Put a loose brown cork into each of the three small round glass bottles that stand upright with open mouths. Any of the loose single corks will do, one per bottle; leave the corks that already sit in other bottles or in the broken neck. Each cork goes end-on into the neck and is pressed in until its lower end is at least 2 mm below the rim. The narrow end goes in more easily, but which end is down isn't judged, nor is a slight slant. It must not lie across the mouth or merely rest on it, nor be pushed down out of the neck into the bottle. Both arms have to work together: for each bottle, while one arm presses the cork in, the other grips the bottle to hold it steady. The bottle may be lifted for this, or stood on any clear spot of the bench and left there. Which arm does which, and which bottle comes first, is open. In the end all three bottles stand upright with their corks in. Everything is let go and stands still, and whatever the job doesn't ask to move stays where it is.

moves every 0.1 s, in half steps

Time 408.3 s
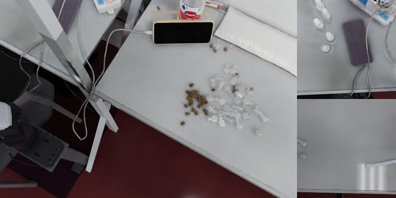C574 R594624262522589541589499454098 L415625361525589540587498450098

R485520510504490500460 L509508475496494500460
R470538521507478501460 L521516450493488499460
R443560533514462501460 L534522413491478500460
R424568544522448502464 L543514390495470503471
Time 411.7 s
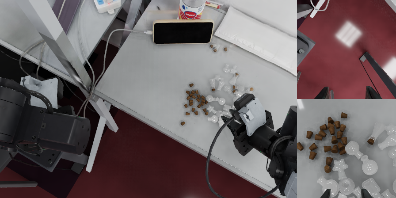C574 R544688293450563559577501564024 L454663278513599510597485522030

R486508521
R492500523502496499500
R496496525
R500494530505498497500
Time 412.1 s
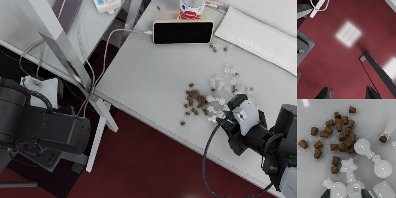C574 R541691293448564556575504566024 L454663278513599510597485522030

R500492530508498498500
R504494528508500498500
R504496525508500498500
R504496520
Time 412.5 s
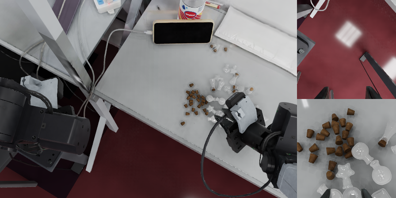C574 R541693295448563557575502566024 L454663278513599510597485522030

R503498514
R502496512
R501496511
R502496508
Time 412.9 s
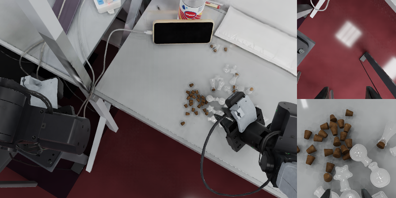C574 R541693296448563558575502566024 L454663278513599510597485522030

R502496508
R502496508
R502496508
R502496508
R504496507
R504494507
R502494508
R502494508
R504494507
R503496505
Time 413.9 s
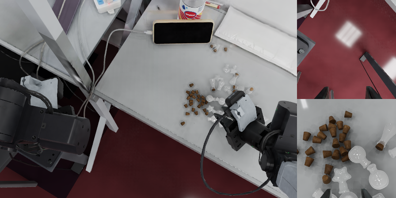C574 R541693296448563558575501566024 L454663278513599510597485522030

R502498504
hold
hold
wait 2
R503500501499502498483
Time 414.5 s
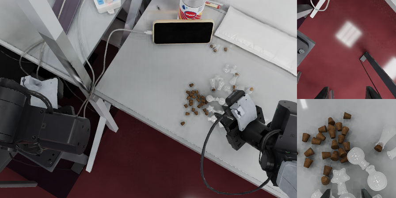C574 R541693297448562558575501566019 L454663278513599510597486522030

R502500499499502498483
R502500499499502498493
hold
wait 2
R503492505
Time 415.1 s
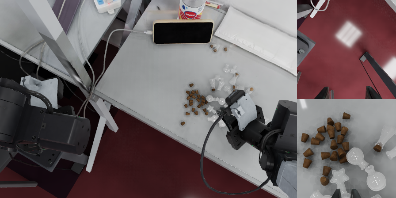C574 R541693297448563558575501566009 L454663278513599510597486521030

R504482511504500498500
R504474511 L530506497497494504500
R501468506 L559512495496490505500
R500464504 L578516492495486507500
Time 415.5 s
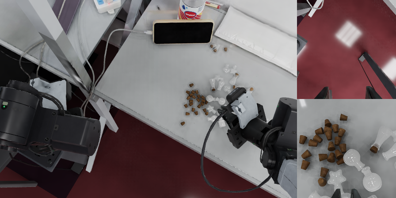C574 R542691297449564558576501565009 L459665278510599510597488523030

R498466505507498501500 L561504494494488506500
R498468505 L565498503494488501500
R498468501 L577496512492484498500
R497462499503498501500 L590504519491484500500
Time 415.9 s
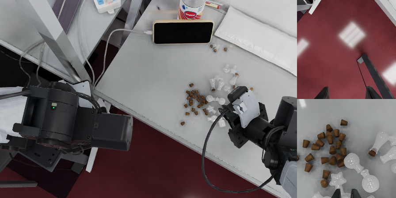C574 R542688297449564558576501565009 L469668279506599509595492530030

R499466503 L565500515494490501500
R498466505507498501500 L565500519493492499500
R498472501 L575500525490490499500
R497472499 L589506534490488499500
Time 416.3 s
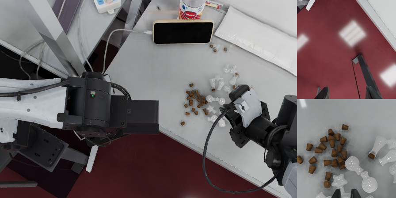C574 R542685297449564558576501565009 L480671283503600506593495535030

R498474501 L566504525491492500500
R501478477503492501500 L565504528493492499500
R500482450503484501500 L573504533492492498500
R501480436507478501500 L585510543490490499500
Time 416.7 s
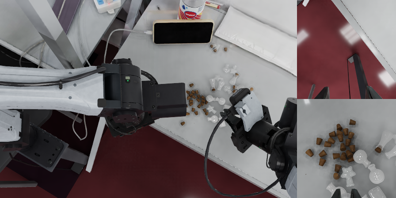C574 R542683293448566555574503567009 L489673288501600503592498540030

R499484448511480503500 L563506532492492498500
R493504442507478505500 L564506534492492498500
R491518434503476505500 L571506539491492496500
R493524424503476505500 L582514551489490497500
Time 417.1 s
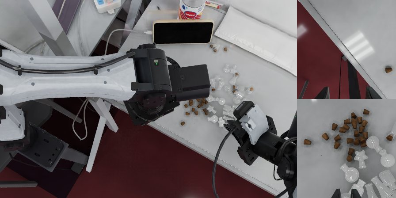C574 R543684285444566551569502572009 L500676294501600500590499544030

R492512443507478505500 L560514538493492499500
R490512465509484504500 L559512536492492498500
R488516477508488507500 L566512542491492496500
R489524479504492507500 L573516551489490497500
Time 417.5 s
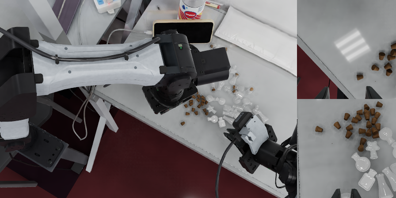C574 R543686281442565550564499577009 L510678300502600498588499547030

R489524481502494508500 L554516541490492499500
R491528480498496508500 L542524527492494498500
R491528480498496508500 L536526519492494498500
R491528480498496508500 L535530518495494498500
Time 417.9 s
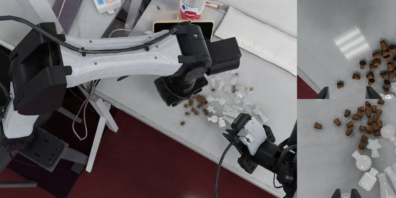C574 R543688282442564550564498577009 L515683304501600494587502549030

R491526480499496510500 L533528519495494498500
R490524478499496510500 L526524513496494497500
R490520478496496509500 L522520511495494496500
R490518478496496509500 L515518508496494497500
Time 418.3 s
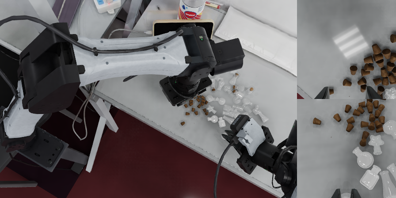C574 R543690281442564549563498577009 L518686304503600494587501550030

R489516481498496508500 L508524507
R489516481498498508500 L505528504496494502500
R489516481499498510500 L501532502496496502500
R490516478496496509500 L496530500496496505500
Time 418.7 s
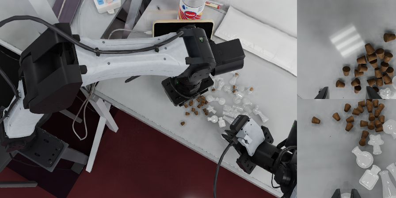C574 R543691281442564550563497577009 L519688305505600494587499550030

R490516478496496509500 L494524501497494506500
R489514481496496509500 L496520502496494505500
R489514481496498509500 L496520502496494505500
R489512481498498508500 L496520502496496505500
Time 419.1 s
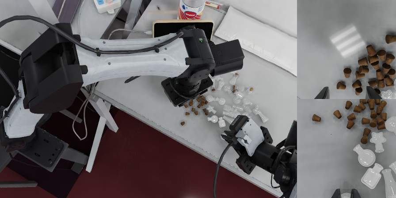C574 R543692281442564549563498577009 L519688305505600494587499550030

R491510480499498510500 L496520502496496505500
R490510478498496508500 L496516502496496505500
R491510480498496508500 L497508504
R491508484498498508500
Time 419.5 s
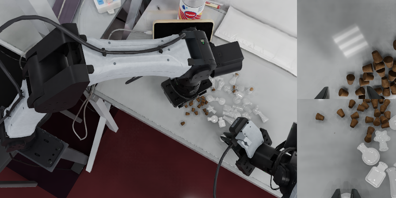C574 R543692280440563549563500578009 L519691305503600492586502551030

R494506489498498505500
R497502495
hold
hold
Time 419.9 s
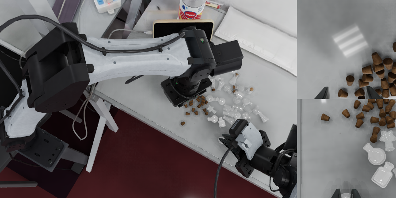C574 R542692279438562548562501578009 L519691305503600492586502551030

L503498501
L504498500
L503498501
L503498501
L504496500
L503496501
L504496500
L504496500
L503496501
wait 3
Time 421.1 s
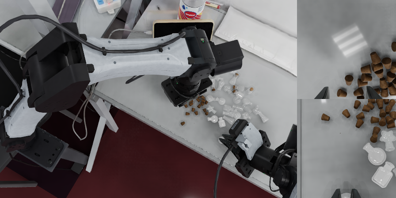C574 R542692279438562548562501578009 L519691305503600492586502551030

R500502500500500500524 L502498499502500499484
R500502500500500500524 L502498499502500499484
R500500500500500500513 L500498500500500500492
hold
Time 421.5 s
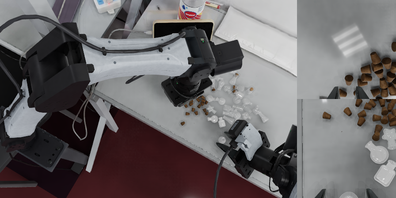C574 R542693279438562548562502578032 L519691305503600492586502551014

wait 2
L501506497502498499500
L500514496
R503498501509500509500 L496522493500494500500
R503500501515500515500 L488530491499492503500
R496500497511498517500 L482530487497494506500
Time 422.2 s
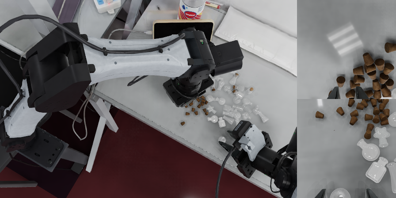C574 R544693279439560551564499577032 L521692305506600493584499554014

R489500492513496525500 L482530487498496508500
R489496497520496528500 L484530488498498505500
R489498492514496526500 L483532489499498507500
R484500491507494521500 L480534488498500508500
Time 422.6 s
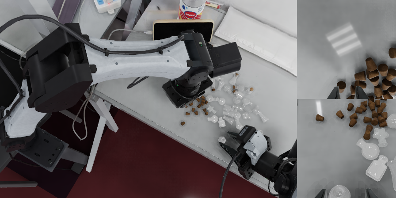C574 R544695279434549556564499577032 L521694305507600493583498556014

R485502494503494514500 L483534489498500508500
R489502497501496511500 L482534487498502508500
R492500498502496508500 L483534489498502508500
R493498499504498507500 L484534488498502508500
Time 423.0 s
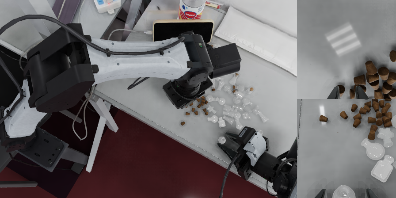C574 R543696279432547555563501577032 L521695305507600493583498556014

R493498499503498505500 L484530488498502508500
R492498498501498506500 L483528489498502508500
R492496498501498506500 L483524489498502508500
R492496498501498506500 L483524489498502508500
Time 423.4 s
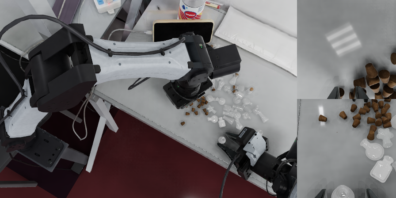C574 R543696279432547556563499577032 L521696305506600493583498556014

R494496497499498507500 L483524489498502508500
R492496498499498507500 L483522489498502508500
R495496498501498506500 L485520490498502505500
R496496500 L492512493
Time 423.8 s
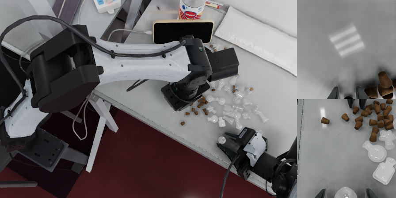C574 R542696279430545556563501578032 L519698304504600492583501556014

R497498499 L496504497
hold
hold
hold
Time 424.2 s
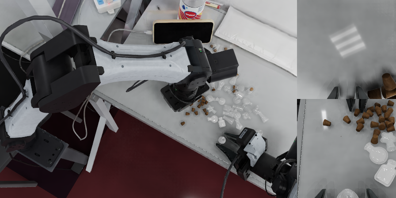C574 R542696279430544556562501578032 L519699304503600492583501555014

hold
L502500499
L505498497
L504498495
L505498497
L504498500
L503500501
hold
hold
hold
hold
L503498501
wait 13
L502496499
L503496496
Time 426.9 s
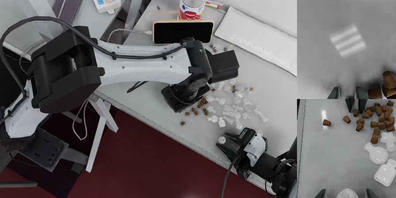C574 R542696279430544556562501578032 L519699304503600492583501555014

L503496496
L503498494
L503498494
L502500495
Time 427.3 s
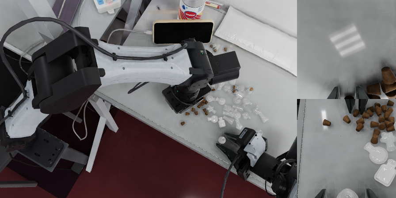C574 R542696279430544556562501578032 L520699303504600492583501555014

hold
hold
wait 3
R500500500499500498478 L500500500501500502492
R500500500499500498478 L500500500501500502492
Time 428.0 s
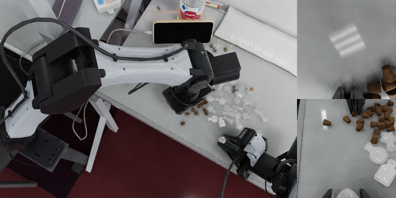C574 R542696279430544556562501578019 L520699303504600492583501555008

R500500500499500498489
R500500500500500500494
R500500500500500500494
R500500500498500501494
R500500500500500500504
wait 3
L504492503501500497500
L511484503
L509472504
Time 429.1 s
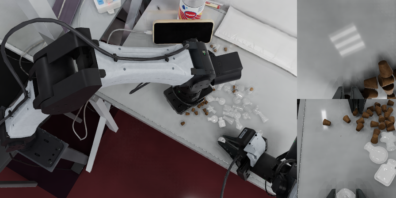C574 R542696279430544556562501578016 L521697303504600493583501555007

L508464502
L501464502
L499460503
L498458501
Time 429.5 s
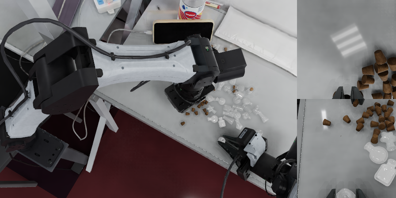C574 R542696279430544556562501578016 L521694303502600492583503555007

L501454502
L504446500511514487500
L507436496518526479500
L509436491532550467500
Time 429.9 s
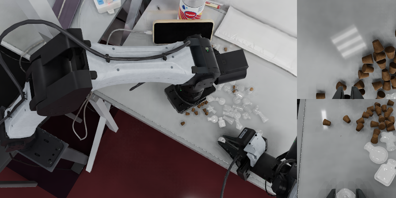C574 R542696279430544556562501578016 L522690301506600496587497550007

L503444489542568461500
L494460489551578463500
L489472492556580465500
L485478494557582467500
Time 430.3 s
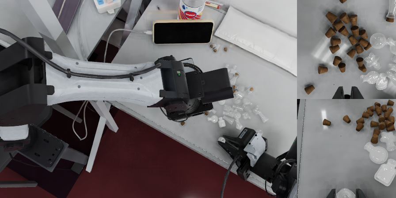C574 R542696279430544556562501578016 L525685298533594511593465512007

L483478493561582469500
L485480492562584468500
L485482490562584468500
L484486488563584470500
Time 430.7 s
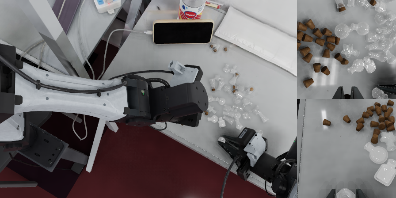C574 R542696279430544556562501578016 L526683296560578518578448464007

L484488484564584472500
L485490476563586470500
L487490473563588470500
L487492468562588468500
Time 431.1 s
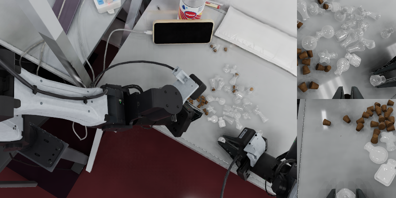C574 R542696279430544556562501578016 L527682292581558510544452424007

L488492470561588466500
L488500466562590468500
L490516460562590471500
L493526454562592471500
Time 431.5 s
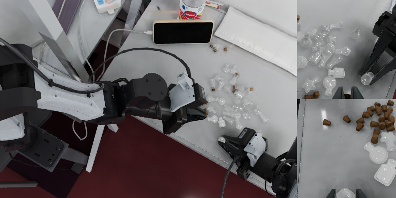C574 R542696279430544556562501578016 L530680290591540490501473404007

L498524446560592467500
L508524448545572473500
L523514454530552477500
L535504465519532481500
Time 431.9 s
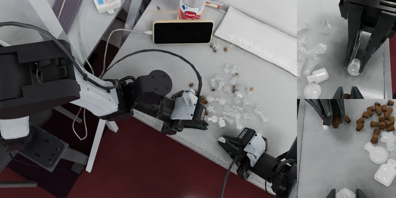C574 R542696279430544556562501578016 L532687285588536469470493405007

L537506471513518486500
L528500476508512489500
L517496481504508491500
L514490492504506491500
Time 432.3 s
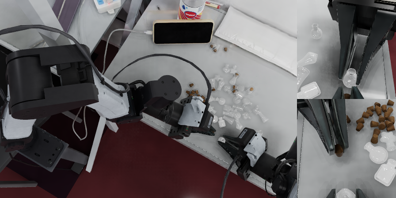C574 R542696279430544556562501578016 L536690282587535466465496406007

L514490492505504493500
L511488494503504494500
L506488494503504494500
L502490499503502494500
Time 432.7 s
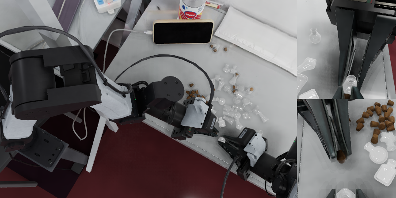C574 R542696279430544556562501578016 L538690281587534465464496407007

L502492499504502495500
L502492499504502495500
L502490499503502494500
L502490499503502494500
L499492498
hold
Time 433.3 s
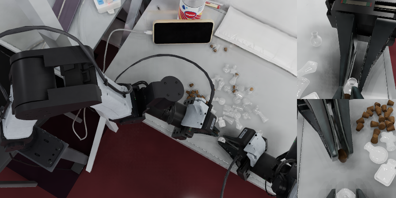C574 R542696279430544556562501578016 L538689281588533465464498407007

hold
L505496493
L512496489
L515496490
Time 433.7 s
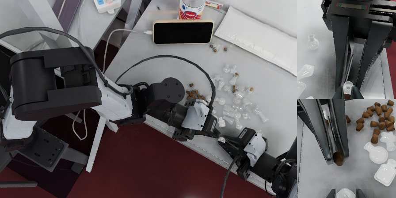C574 R542696279430544556562501578016 L539688280588532464462499407007

L517498493
L515506494
L515508494
L513508495498496505500
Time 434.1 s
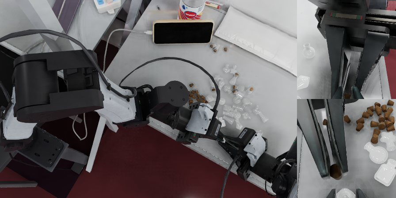C574 R542696279430544556562501578016 L541687278588531463461500408007

L514506497498496505500
L511508499497496504500
L510508501
L506508503497496504500
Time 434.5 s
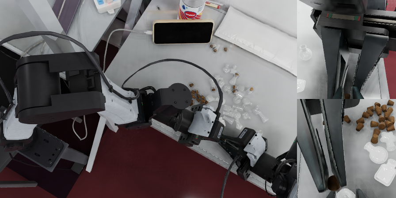C574 R542696279430544556562501578016 L542688277587532463461500408007

L506504503
L506502503
L504502503
L504504503
